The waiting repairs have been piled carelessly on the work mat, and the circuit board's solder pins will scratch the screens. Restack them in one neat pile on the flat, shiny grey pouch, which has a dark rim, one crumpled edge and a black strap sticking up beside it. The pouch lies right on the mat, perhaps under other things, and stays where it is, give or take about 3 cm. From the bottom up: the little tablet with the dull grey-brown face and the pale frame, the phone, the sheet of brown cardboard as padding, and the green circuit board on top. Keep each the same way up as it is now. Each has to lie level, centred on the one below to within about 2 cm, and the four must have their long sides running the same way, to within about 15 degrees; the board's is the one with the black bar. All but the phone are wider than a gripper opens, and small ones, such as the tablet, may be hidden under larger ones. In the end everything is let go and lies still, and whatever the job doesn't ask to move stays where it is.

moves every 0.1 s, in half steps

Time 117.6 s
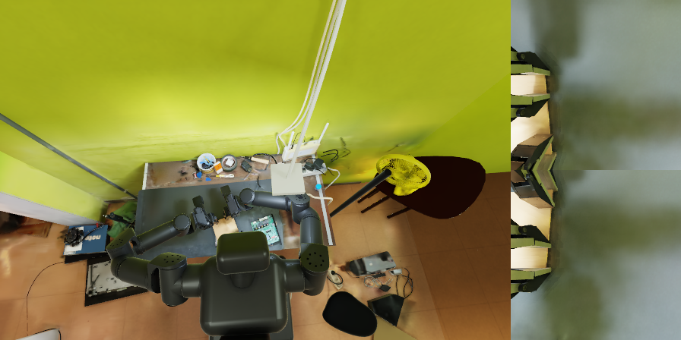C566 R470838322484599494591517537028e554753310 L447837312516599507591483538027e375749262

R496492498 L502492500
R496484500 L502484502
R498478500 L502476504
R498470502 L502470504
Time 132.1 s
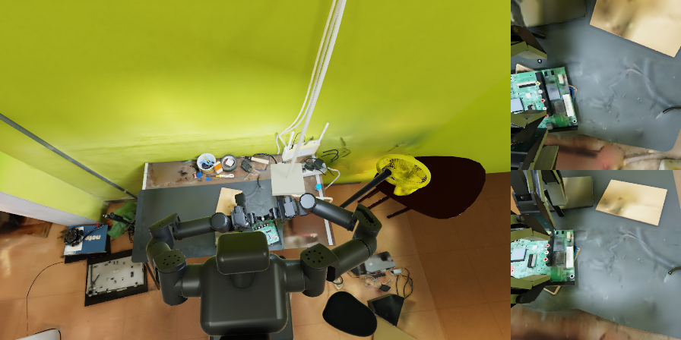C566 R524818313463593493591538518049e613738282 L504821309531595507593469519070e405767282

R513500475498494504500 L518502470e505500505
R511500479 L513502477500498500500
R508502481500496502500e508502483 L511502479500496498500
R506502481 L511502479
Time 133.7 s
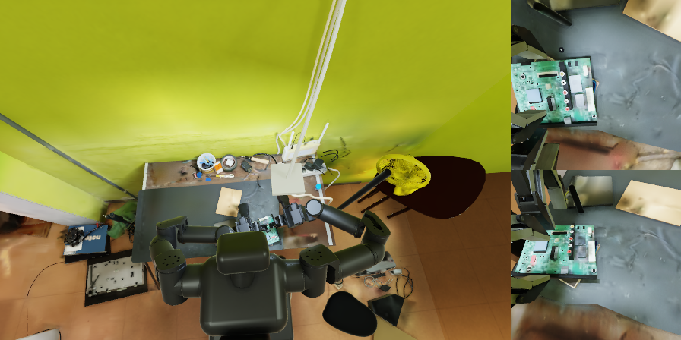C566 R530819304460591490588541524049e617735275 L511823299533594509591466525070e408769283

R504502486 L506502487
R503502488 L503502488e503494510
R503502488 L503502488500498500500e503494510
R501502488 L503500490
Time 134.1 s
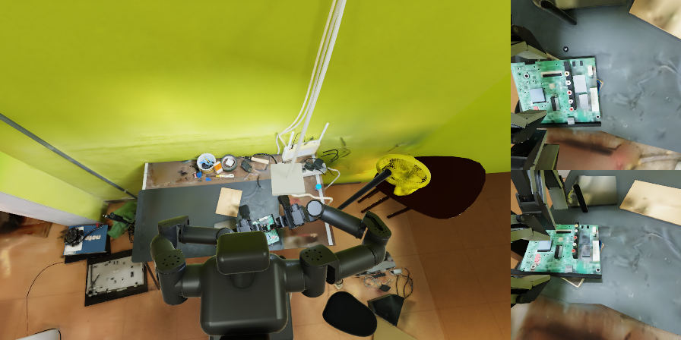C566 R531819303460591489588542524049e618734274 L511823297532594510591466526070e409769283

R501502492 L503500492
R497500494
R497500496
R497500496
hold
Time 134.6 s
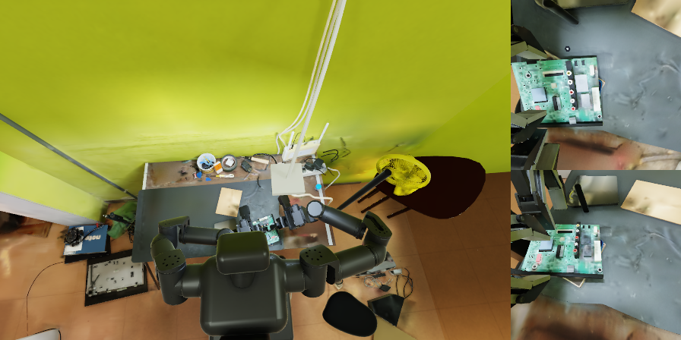C566 R531819302460591489588542524049e618734274 L512823296532594510591466526070e409769283

hold
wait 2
R498512498 L500512498
R498524498500498502500 L500524498
R500530496 L498532498
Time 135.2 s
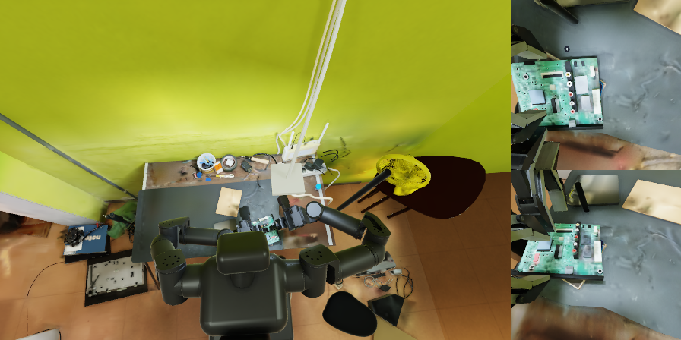C566 R531822302459590488587543525049e618736274 L512826296533594510590466526070e410769283

R502528496 L498530498
R500528498 L498528498500498500500
R500526500 L498526498
R502520500 L498520498
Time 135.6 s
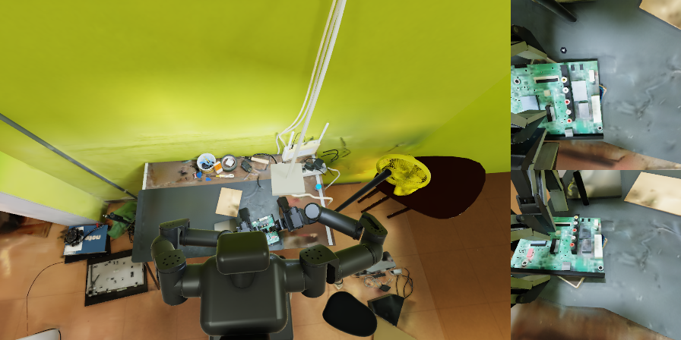C566 R531827301459590488587543525049e617738274 L511831296533594510590466527070e410770281

R502516500 L500516500
R502516502 L500516500
R502512500 L500514500
R502510500 L500510500
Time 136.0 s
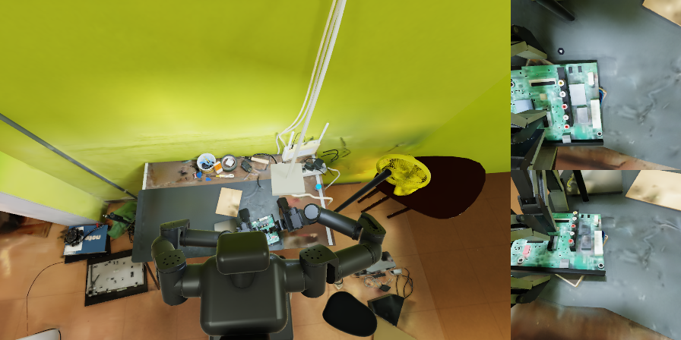C566 R531830301459590488587543525049e616739274 L511833296532594510590466527070e410771281

R502506502500500500488 L500504502500502498489
R502504502500500500488 L500500500500502498489
R502504502500500498484 L498500502500500500486
R502504502500500498490 L500498502500500500491
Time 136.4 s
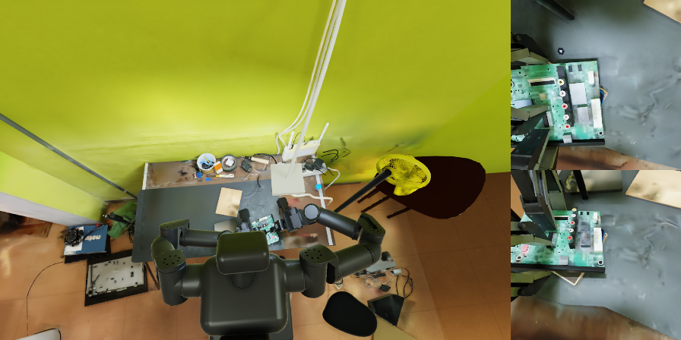C566 R531831301460591488587542525034e616739275 L511834295533594509590466526057e410771281

R500504500500500500487 L500498502500500500488
R496502500500500502491 L502498504500500500490
R494498497500500502493 L503496504500500498493
R493496495 L505494505
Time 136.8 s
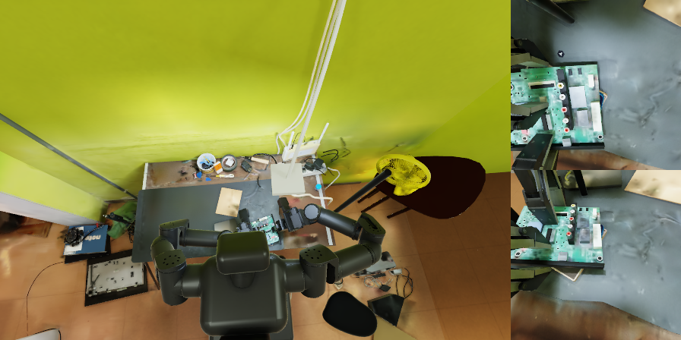C566 R532831302461591489588541525025e616739274 L511834295532594509591467526050e409771281

R491494495 L506492503
R491490495 L506488503
R491482495 L506480503502500498507
R488474497 L505472505
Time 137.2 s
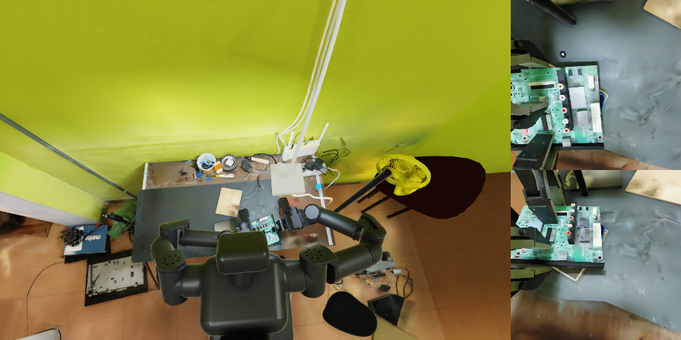C566 R532830301461591489588541525025e616738274 L510833295532594509591467526048e409770281

R490466499 L507466507e500490514
R490464499 L507464507
R490470497 L507470505
R489482495 L506482503
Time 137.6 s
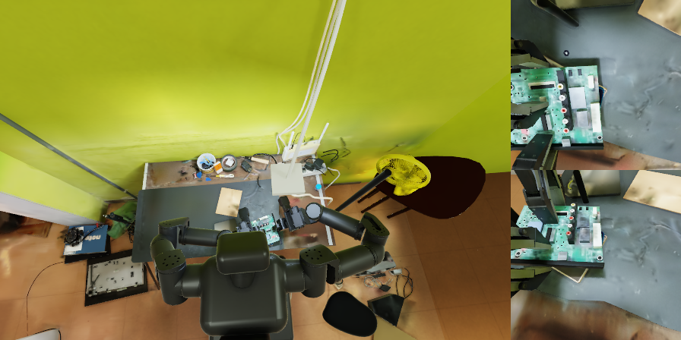C566 R533825302461591489588541525025e617736274 L510828295532594509591467526048e409769283

R488490497 L506488503
R488492497 L506492503
R488492497 L507492505
R488492497 L507492505
R490492497 L505492505
R488492497 L505492505
R488492497 L505492505
R488494497 L506492503
R488494497 L506492503
R488494497 L508492503
R488494497 L507494505
R490494497 L505494505
R487494506 L504494515
R486494518 L503494527
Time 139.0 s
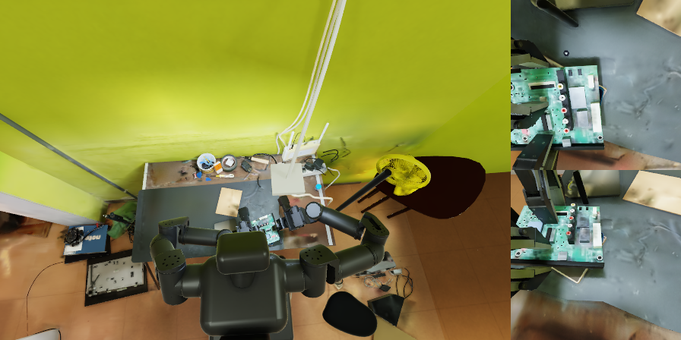C566 R532825303461591489588541525025e617736274 L510828296532594509591467526048e409768283

R487496527 L502494536
R486496529 L501494538502502498500
R487496527500502504500 L502494536
R487496525 L502494534
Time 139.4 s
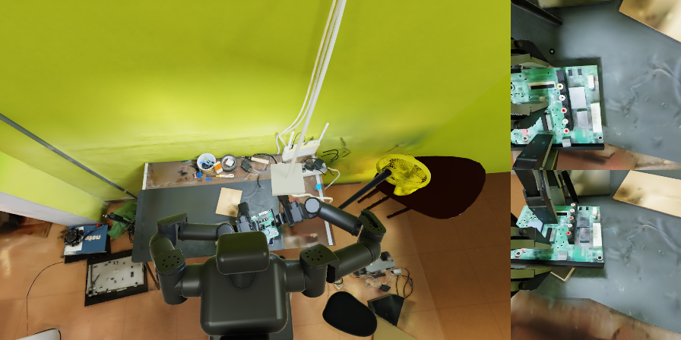C566 R532825308461591490588541525025e615738277 L509828302531595508591467526048e408766286

R487496523 L502496532
R485494524 L502496534500502496500
R485494526498502504500 L502494536
R484494528 L499494538
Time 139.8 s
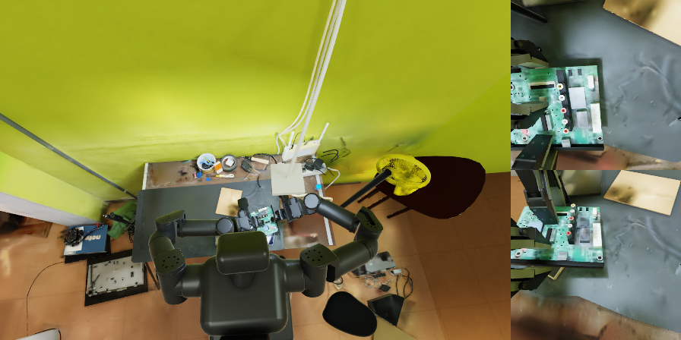C566 R531825314460591490588541523025e613739280 L509828308532594508591467525048e408764288

R485496526 L502494536502502498500
R485496526 L502494534
R487496527 L502494534
R488496517 L505494525
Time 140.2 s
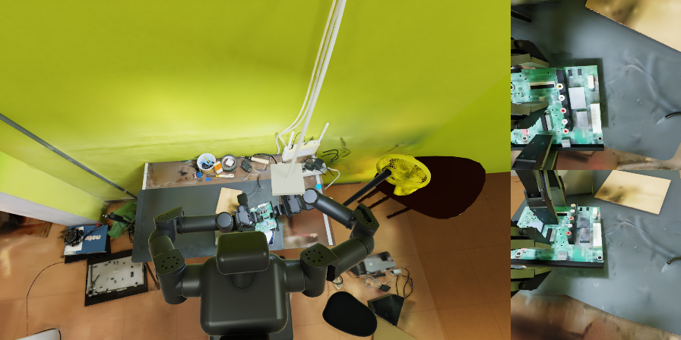C566 R530825319460591490588541523025e611741284 L508828314532594508591467524048e408763290

R488496517500502504500 L505494525
R488496519 L505494529502502496500
R487496527 L502494534
R487496527 L502494534502502498500
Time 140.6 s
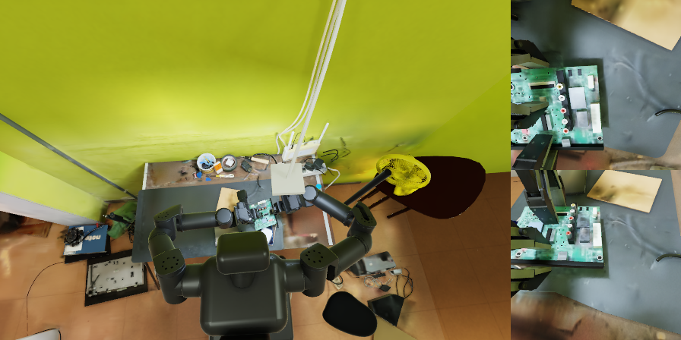C566 R529826324460591490588541522025e609741286 L507829318532594508591467523048e408761291

R485496526500502502500 L502496534
R487496527 L504496535
R487498527 L504494535500502498500
R488496517 L505494523
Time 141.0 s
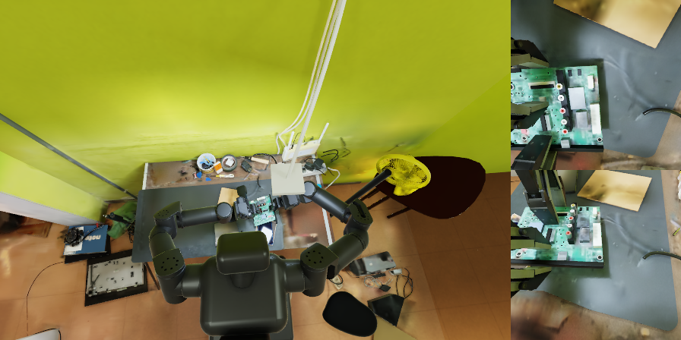C566 R529826330460591491589541521025e606742289 L506829324532595507592467522048e409760293

R488498517 L505494525e506502501
R488500519498500504500 L505498527e506504501
R487502525e480516514 L502498532500502496500
R487502525e480516514 L504498531
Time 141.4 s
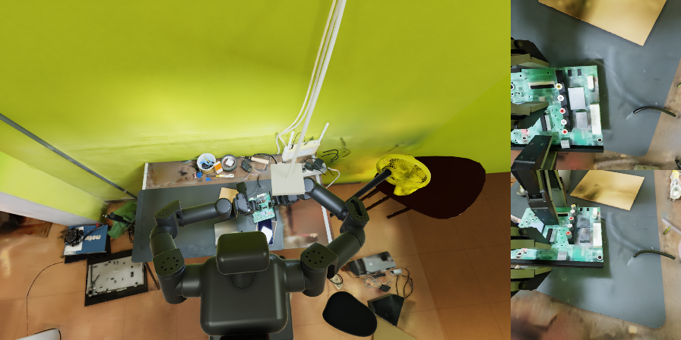C566 R528827334460591491589541521025e603744292 L505830329532594507592467521048e410759294

R485502524500502504500 L502498532
R487502523 L504498531
R487500523 L505496529502502498500
R488498513 L506494519
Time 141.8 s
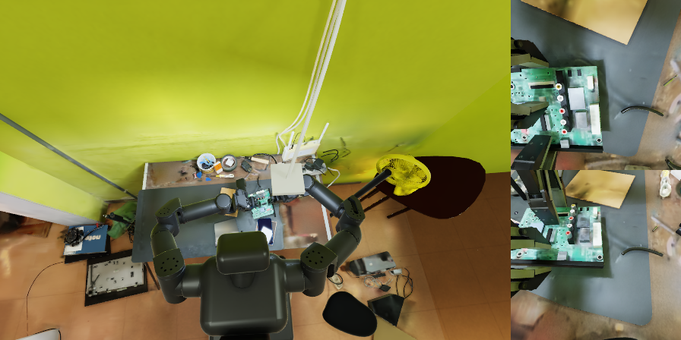C566 R527828339459591492589541519025e600745294 L505831334532594507592467521048e411758296

R489502509 L506498515
R489506509 L506502515
R489506511498500502500 L506504515
R489506509 L506502515
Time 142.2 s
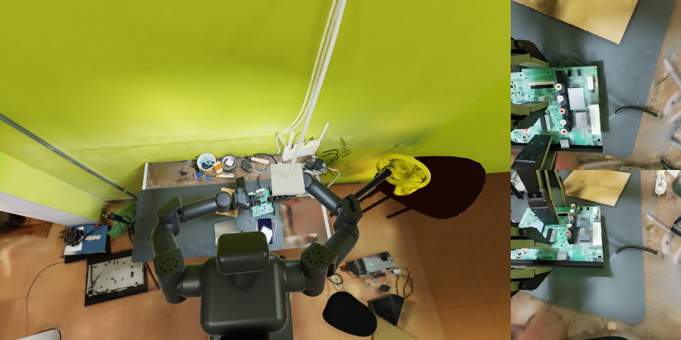C566 R527829342460591492589541519025e598745296 L504832337532594507592467520048e412758297

R489504507 L506502513
R489504507 L507502511
R489504505 L507500509
R490504501 L507502507
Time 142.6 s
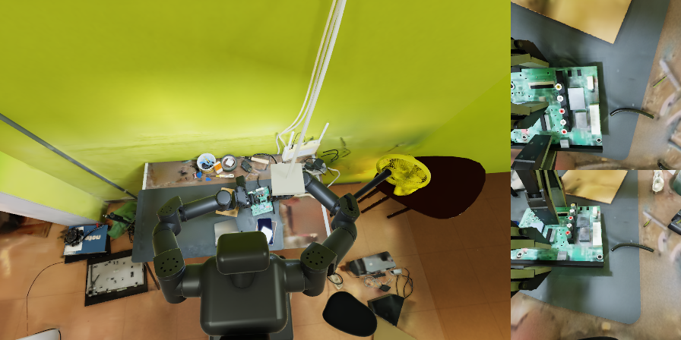C566 R527831344460591492589541519025e596746297 L504834339532594507592467520048e413758297

R490504499 L507502505
R490506499 L508504503
R490506499 L508504503
R490506497 L508504503
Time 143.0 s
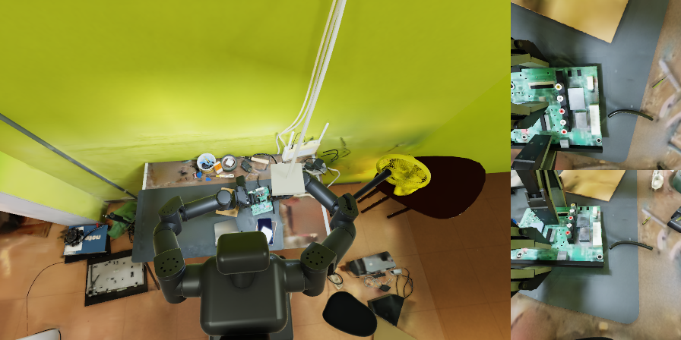C566 R527832345460591492589541519025e595746298 L504835340532594507592467520048e414758297

R490506497 L508502503500502498500
R490506497 L508504501
R491508495 L508504501
R491508495 L508504499
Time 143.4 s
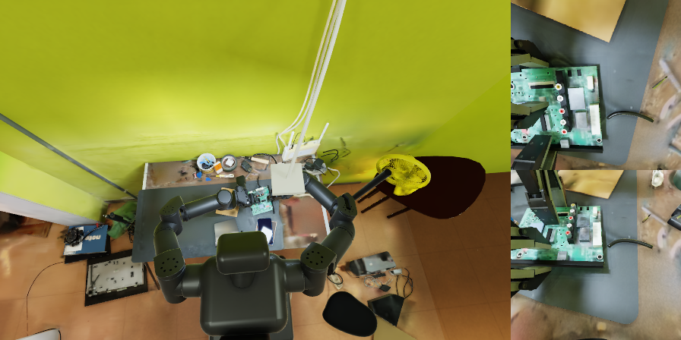C566 R527834345460591492589541519025e594747298 L504837341532594507592467520048e415758298

R491502493498500502510 L508502499500502498514
R489496493500500502510 L508498499500502498510
R493494495500500502520 L504498498498500498518e503508494
R498494500500500502515 L500498500500500500512e501508494
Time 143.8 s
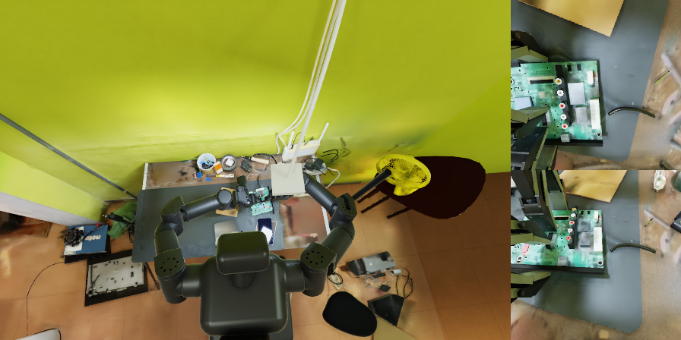C566 R525833344458590491588543519042e594747298 L505837340534594507592465519066e416759297

R502496502500500500509 L498502500500500500508
R506500503 L498502498
R506500503 L496502500
R506500503
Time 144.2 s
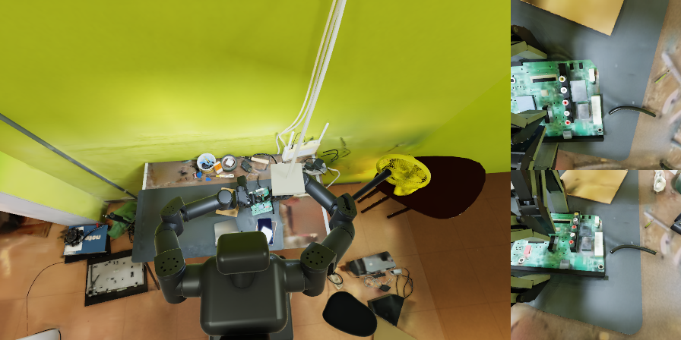C566 R524833344458590491588543519047e594747298 L506837340534594507592465519070e416759297

R506500503
R506500503
R504500502
hold
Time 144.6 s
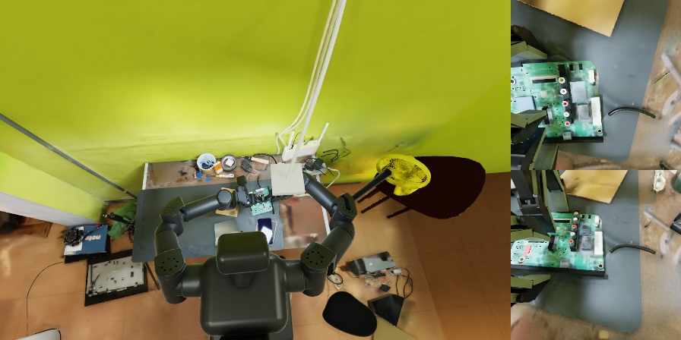C566 R525833344458590491588543519047e595747298 L505837340534594507592465519070e415759297

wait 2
R507496491502502498500 L499490494500502500500
R510490481505502495500 L495480489500504500500
R507492477 L497476488500506500500
R501494474502502496516 L497482490500506498492
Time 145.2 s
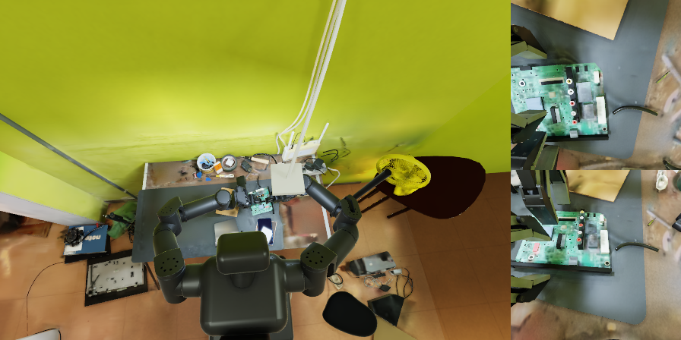C566 R527832341462592494590539519049e598746295 L504834338534594506593466516069e413758297

R505496472505504495516 L497486488500506498492
R502496464504502497511 L496488485500508498494
R504496464505502495500 L498486484500508498500
R504496466503504494500 L496488483500508500500
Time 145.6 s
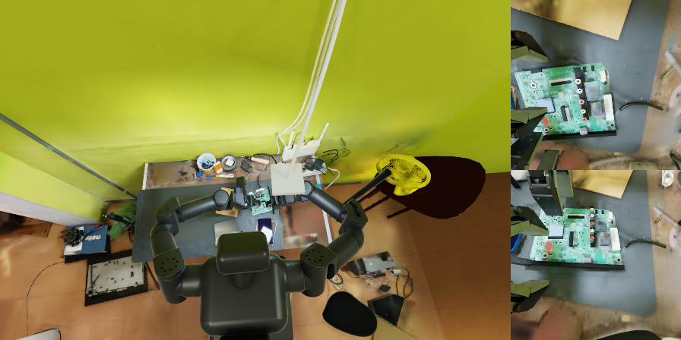C566 R529830336466594499592534518062e603746290 L503832335535594504593465512063e411757296

R502494466503504494500 L496490481500508500500
R504496468505502495500 L494490483500508500500
R499498478 L495494489
R499498478502502496513 L497494490500504498493
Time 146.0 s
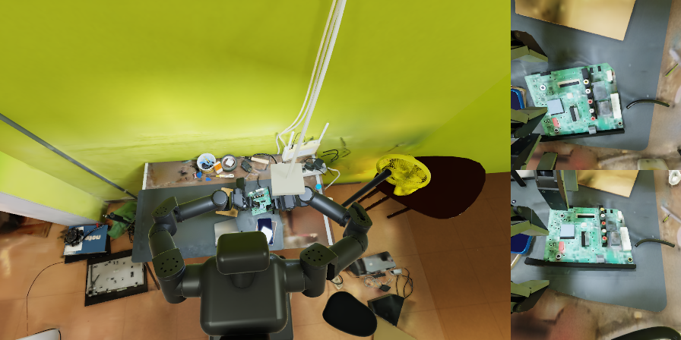C566 R530830331470595502594530517064e607745286 L502830333535594503593465508062e409756296

R499498474505504495513 L496494483500508498493
R496498463505502495510 L494492479500508500495
R496498463505502495500 L494492481500508500500
R496498463503504494500 L494492481500508498500
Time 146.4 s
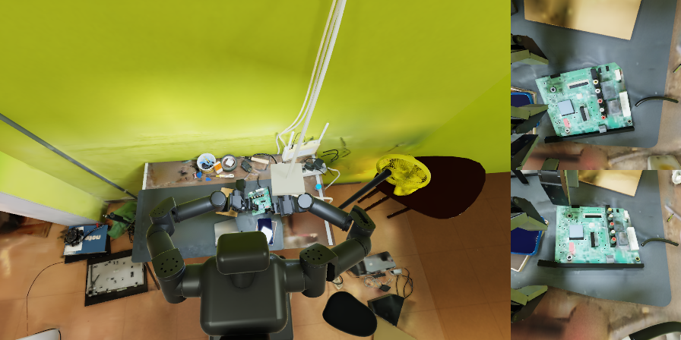C566 R530829326474596507596524516075e609745282 L501829329535593501593465503056e407755295

R496500463503504492500 L494492481500508498500
R496500463505502493500 L494492481500510500500
R495500471 L497494488500508500500
R493502471502502496513 L497494488500506500493e495504493
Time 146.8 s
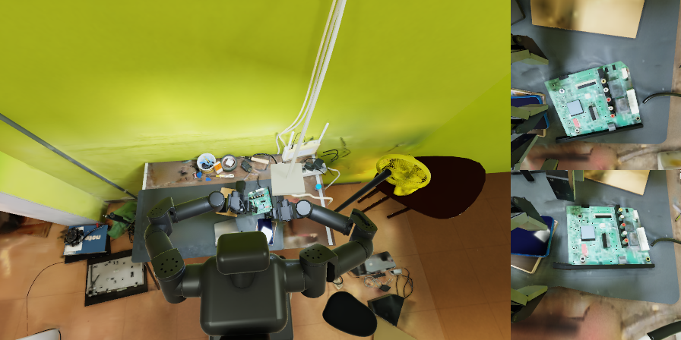C566 R530828321479597511597519515077e611745279 L499827326536593499593464498055e405754295

R491502473503504494513 L496494483500506498493e491506491
R486502462503504494509 L496492481498508498495
R486500466505504495500e498520482 L494492481500508498500
R484500462503504494500 L496490483500508498500
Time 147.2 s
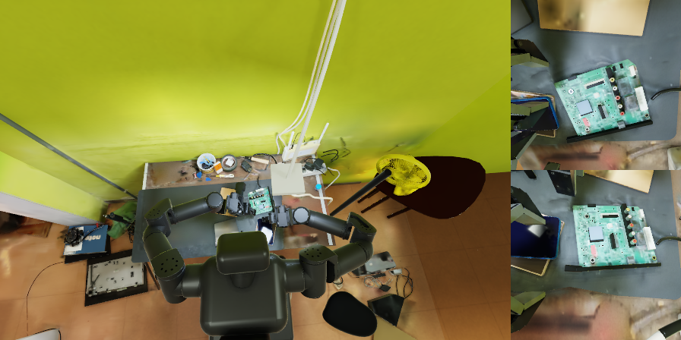C566 R528828316485598516598513512088e611747277 L498826323536593497593464493049e403755294

R484500464503504494500 L494492481500508500500
R486500466503502494500 L496492483500508500500
R487502472502502498500 L496494485500506500500
R487502476502502498512 L497496488500506498493
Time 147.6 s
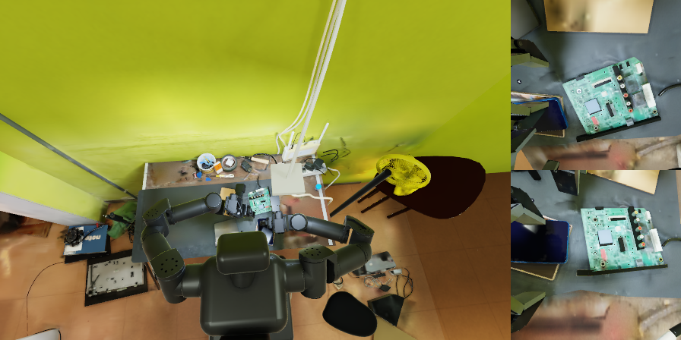C566 R527828311489598519599509510089e610750275 L497825320536593496592463489048e401754293

R487502476500502496512 L497496488500506498493
R483502476500502498509 L497494490
R484504480500502498500 L497494490500504500500
R486504480500502498500 L497496490
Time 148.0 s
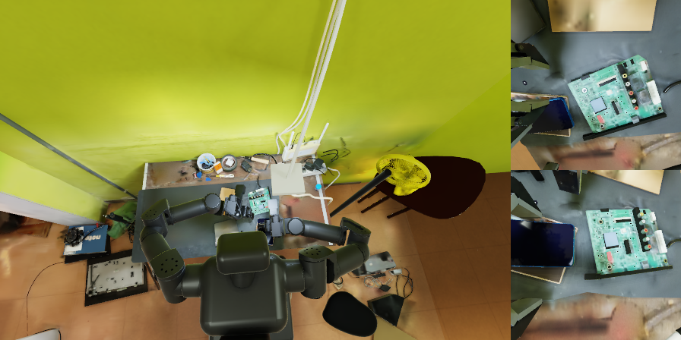C566 R525829308492598521599506508099e608753274 L496824318537593495592463486043e400753293

R488502482500502498500 L497496492500504500500
R488502482500502498500 L499496492
R488502484 L499496492498504500500
R490502485500500498500 L499496492
